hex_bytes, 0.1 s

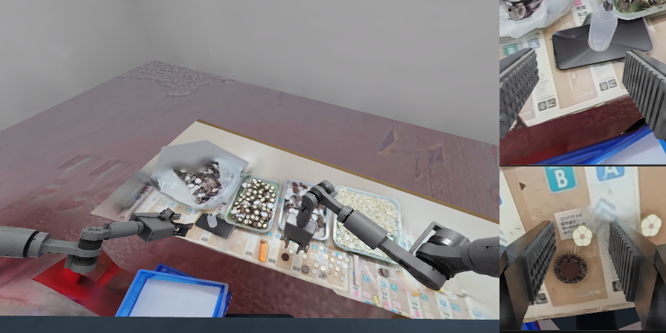R 173 837 349, 0 100 0, 87 0 -49, 38. L -239 725 398, 38 77 52, 81 0 -59, 56. Base. Camera 870, 0 73 68, 100 -1 0

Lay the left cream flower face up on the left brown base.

7FA7FF81480080080088580080080080080080046E800800800
